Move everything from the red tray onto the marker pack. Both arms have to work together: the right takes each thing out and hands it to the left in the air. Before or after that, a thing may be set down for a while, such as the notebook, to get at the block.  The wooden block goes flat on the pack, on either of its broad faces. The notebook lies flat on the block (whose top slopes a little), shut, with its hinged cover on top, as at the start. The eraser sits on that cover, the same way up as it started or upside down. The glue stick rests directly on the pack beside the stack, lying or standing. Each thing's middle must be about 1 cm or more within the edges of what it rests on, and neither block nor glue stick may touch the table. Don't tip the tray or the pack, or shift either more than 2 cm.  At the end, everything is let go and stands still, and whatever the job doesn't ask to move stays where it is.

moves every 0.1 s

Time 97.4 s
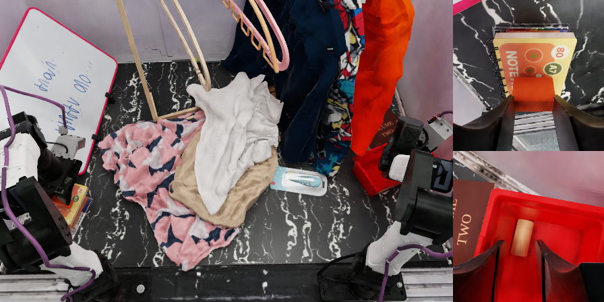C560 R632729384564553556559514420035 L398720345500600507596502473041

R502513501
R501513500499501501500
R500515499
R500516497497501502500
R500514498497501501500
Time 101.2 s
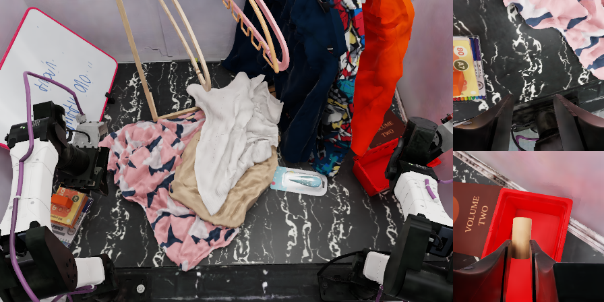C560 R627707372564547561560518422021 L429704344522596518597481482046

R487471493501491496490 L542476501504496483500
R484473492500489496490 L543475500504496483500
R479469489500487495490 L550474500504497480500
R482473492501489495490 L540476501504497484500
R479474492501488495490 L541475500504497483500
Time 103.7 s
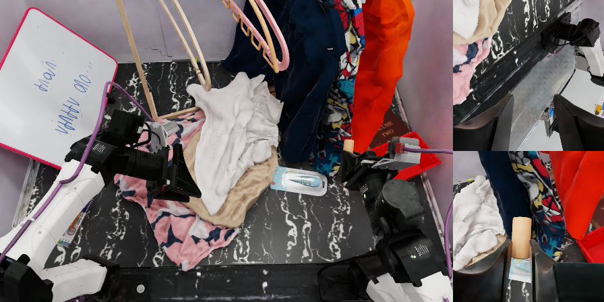C560 R570677353491509599596526506020 L487689333579561504561421488046

R465491503511485500490 L502496500501501497500
R464489503512486501490 L501498500
R463490503511485501490
R457494502510483500490
R458495502509484499490
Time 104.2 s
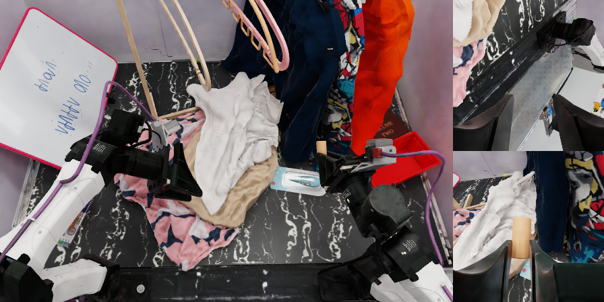C560 R557678353472501596593527526020 L488688334581559503558420487046

R458495501509485499490
R454497498508483499490
R455496497508483500490
R461496498508485500490
R458497494508484500490
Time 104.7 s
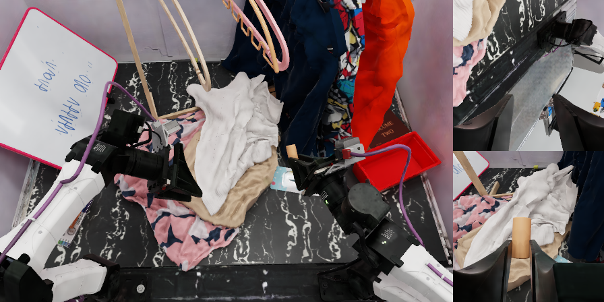C560 R540681353453500588586524545020 L488688333581559503559420487046

R455498491509482500490
R456497489509482500490
R456499487509482500490
R457498485509481501490
R461495484509483502490
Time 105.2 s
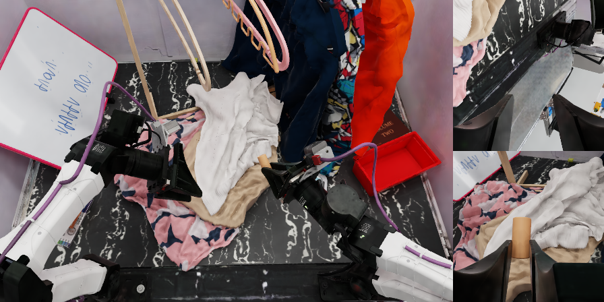C560 R526686349437501578576521561020 L488688333581559504558420487046

R461497481509482502490
R460497478509481502490
R463496477509482503490
R462497475509481503490
R463498472510480503490
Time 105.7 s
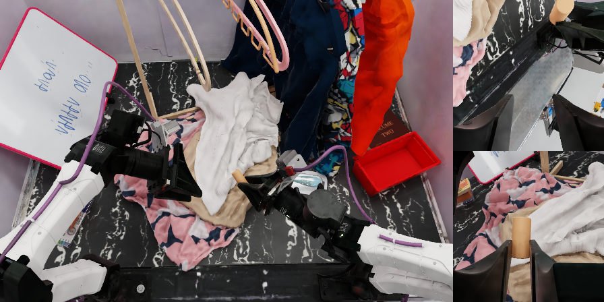C560 R512691342423501564563518575020 L488688333581559504558420487046

R466498473510481504490
R469497473509482504490
R474494475509484505490
R477491477509486505490
R481491480508487505490
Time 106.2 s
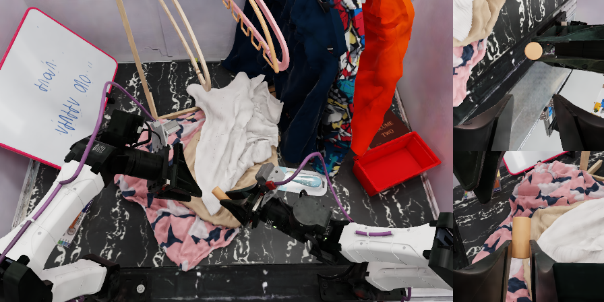C560 R502695334413500549548516586020 L488688333581559504559420487046

R488490485507491504490
R490490487507492504490
R491490487507493504490
R490493487506492503490
R490495488506493503490
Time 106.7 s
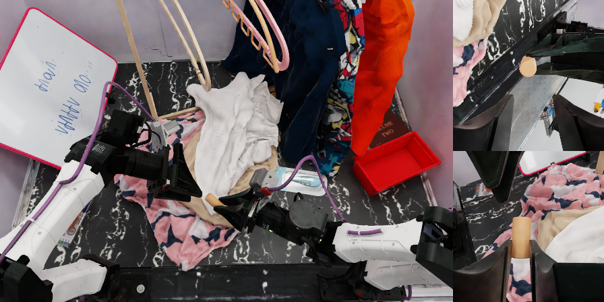C560 R498696331410498543542515589020 L487688333581559504559420487046

R491494488506493503490
R491493488506493503490
R492492489506493503490
R494491492506495503490
R496491493505496503490
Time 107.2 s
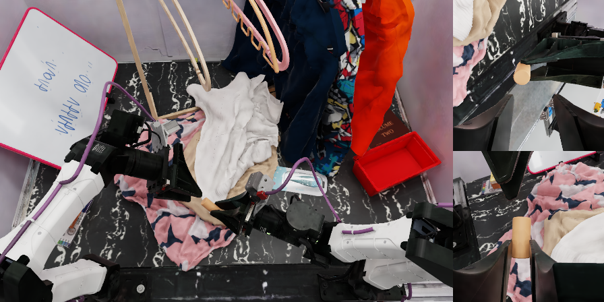C560 R496697329408498539539514591020 L487688333581559504559420487046

R497490494505496503490
R497489495505497503490
R497490495505497503490
R498491496504497503490
R498493497503498503490
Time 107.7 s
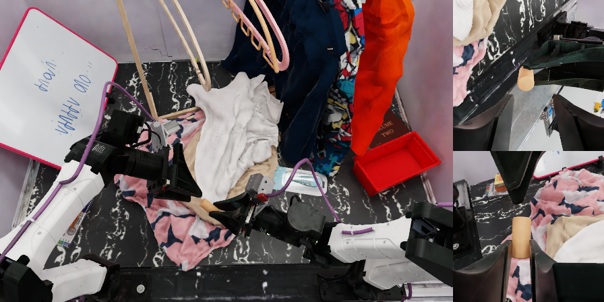C560 R496695328407494537536512593020 L487688333581559504559420487046

R499496499
hold
R500502500
R501503500
R501504500
R501504500
R501503500
R501503500
R501502500
R501502500
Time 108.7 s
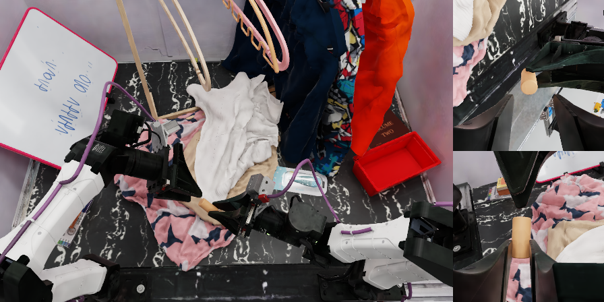C560 R495694327407492536535511593020 L487688333581559504559420487046

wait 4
L503504500498503501500
L506507500496505503500
L509511499494507504500
L511511499493508504500
L512505499496509502500
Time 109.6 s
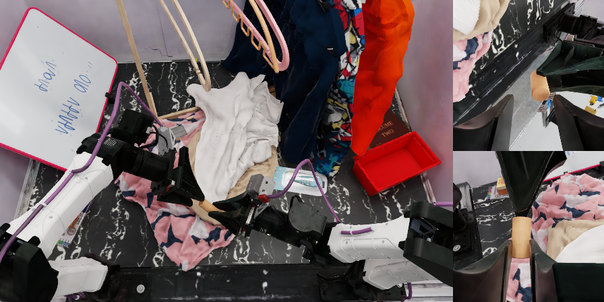C560 R496694327407492536535511593020 L489693333578563495562422492046

L512499500499508501500
L511497500500507500500
L511496498500506500500
L510496499500505499500
L509496500500505499500
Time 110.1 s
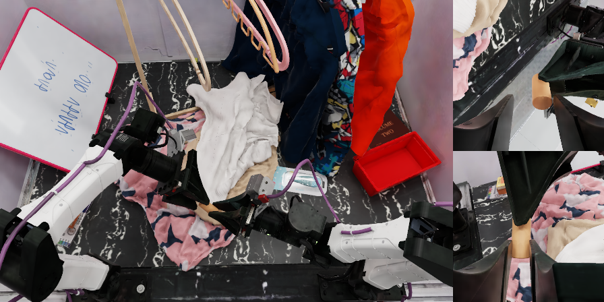C560 R496694327407493536535511593020 L491696331576564488563423492046

L509495500500505499500
L508494501501504499500
L508493501502504498500
L506492501502503498500
L506492502502502498500
L506492502502502498500
L506492502502502498500
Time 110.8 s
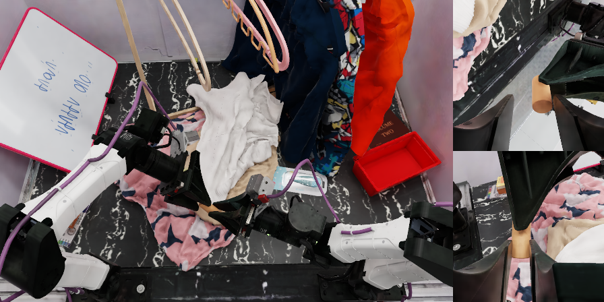C560 R496694327407493536535511593020 L492696331575564486564423491046

L505492502502502498500
L504495502
L502498500
L501499499
hold
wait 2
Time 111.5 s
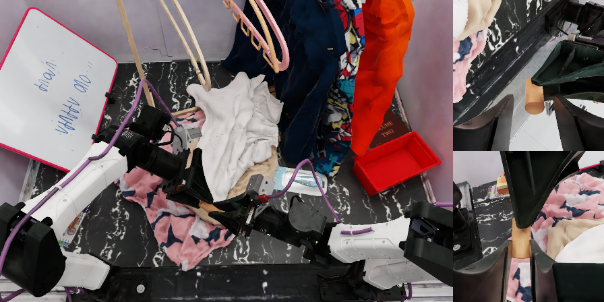C560 R496694327407493536535511593020 L493695332576564486563423489046

L500499499500500500466
L500500500500500500466
L500500500500500500475
L499500500500500500492
L499500500500500500492
L499500500500500500492
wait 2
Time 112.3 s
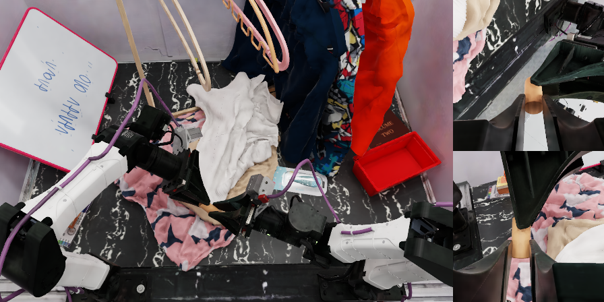C560 R496694327407493536535511593020 L493694332576563486562423489020

R500500500500500500520
R500500500500500500520
R500500500500500500518
hold
hold
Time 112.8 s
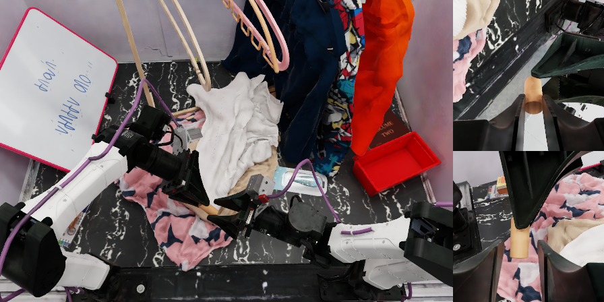C560 R496694327407493536535511593039 L493695331576563485562423488020

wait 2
R505501500 L495498502501498500490
R511502500501501500500 L489497504503496500490
R523499504502504502540 L477498505506494502490
R532496508503507504540 L466499505508493504490
R536489515504510507540 L456504501509494508490
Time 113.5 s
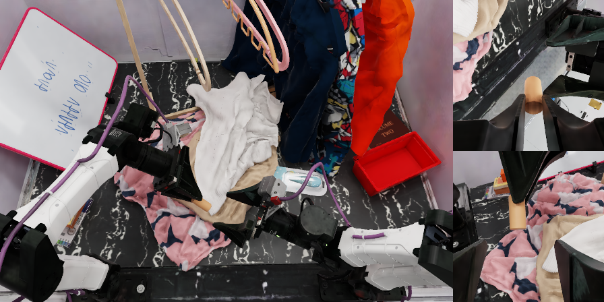C560 R502694328408490539538511592079 L488692334577563493562423488020

R535485518504511508515 L451513497508494512490
R528485517504510507510 L455518494506496513490
R524486515504509506500 L454523490504497515490
R521489514503508505500 L452526488503497517490
R519493513502507504500 L453527487502497517490
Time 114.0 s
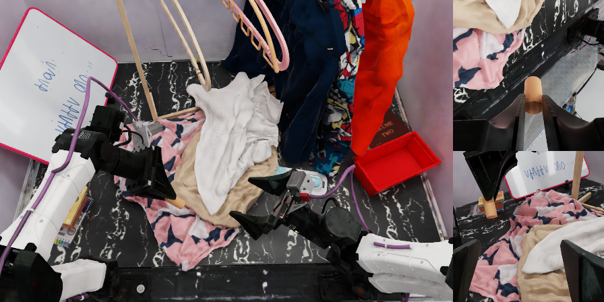C560 R513687333415479548547510588090 L472694335570571506571431486020

R513498510501505502500 L451527485502498518490
R506502505 L450527483502499519490
R502504502 L450527483501499519490
R501503501 L449527482501499519490
R501503501 L448527480500499520490
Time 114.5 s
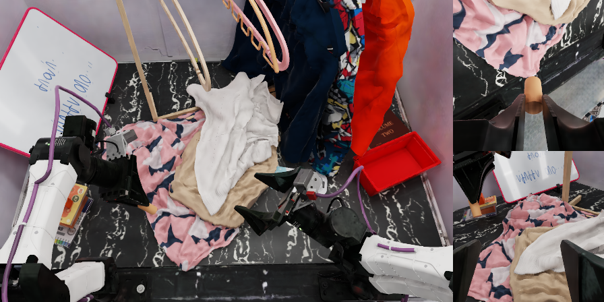C560 R515687335417477551550510586090 L456699334557581514582445487020

R501502501 L452525480499500519490
R500502501 L452525479499501519490
L451525479498501519490
L454524479497501518490
L453523479497501519490
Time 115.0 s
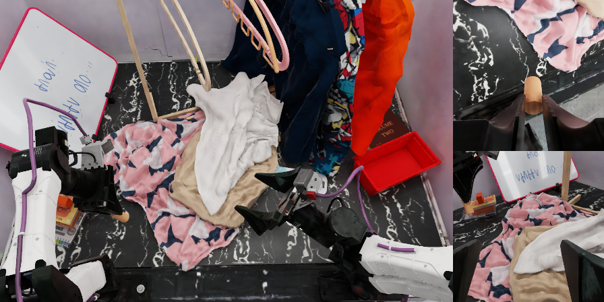C560 R515687335417478551550510586090 L439704331541589519591461488020

L453523479497502520490
L456522479497502518490
L454521479497502519490
L452521481498502519490
L455520483498502518490
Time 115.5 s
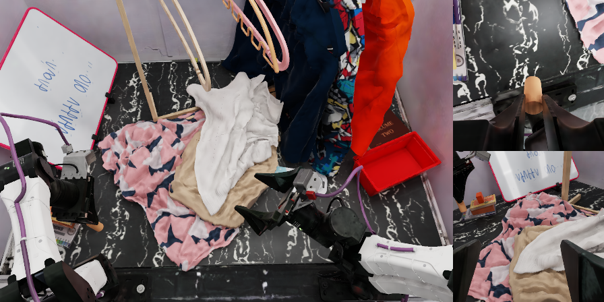C560 R515687335417478551550510586090 L424709327524595521597478490020

L453520485499503518490
L452520487499503518490
L457519488499503517490
L455520490501503517490
L454521492502505517490
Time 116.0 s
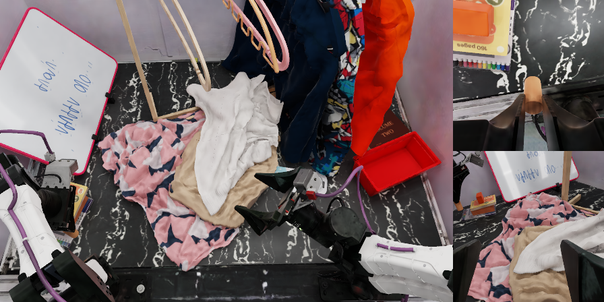C560 R515687335417478551550510586090 L409714324508597525599494489020

L460518493502504514490
L460519497503505513490
L465519502503507511490
L471520502501507508490
L478521505500507504490
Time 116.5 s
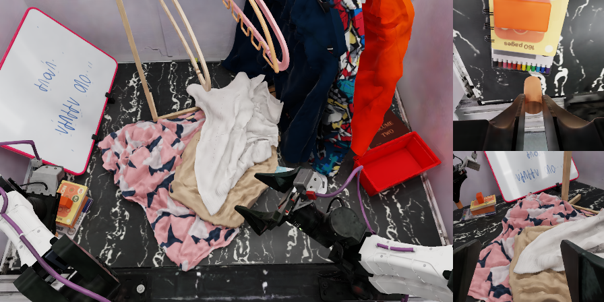C560 R515687335417478551550510586090 L396718325498595530599507485020

L484520508500508502490
L490518507500507500490
L495517505499506498490
L499516504498505497490
L501515504496504496490
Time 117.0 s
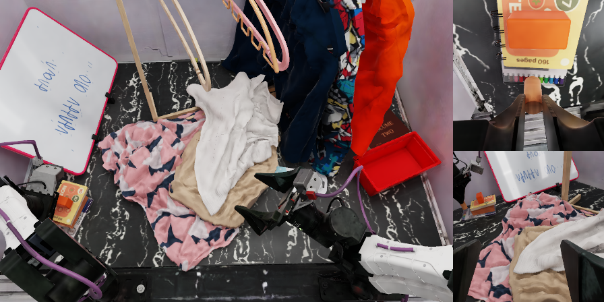C560 R515687335417478551550510586090 L393723328502595530597505477020

L501512502497503497490
L501510502497502498490
L501508504497503498490
L501507503497502499490
L500507503497502498490
